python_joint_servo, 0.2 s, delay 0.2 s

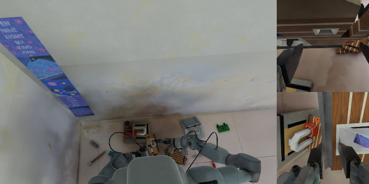R joints -49 27 -39 93 -89 14 30, 278 -104 182, 22 86 -46, -23 50 83, 23. L joints 86 -62 0 -104 17 -6 36, 207 -83 192, 22 -86 -46, -97 -15 -18, 80. Camera 64 36 1572, 41 -3 -91, -8 -100 -1
right.servo_j([-0.863, 0.468, -0.684, 1.619, -1.551, 0.241, 0.515])
right.gripper.move(0.023)
left.servo_j([1.508, -1.090, 0.004, -1.819, 0.293, -0.102, 0.632])
left.gripper.move(0.080)

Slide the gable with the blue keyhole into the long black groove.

right.gripper.move(0.000)
left.servo_j([1.485, -1.117, 0.021, -1.793, 0.309, -0.097, 0.628])
left.gripper.move(0.076)
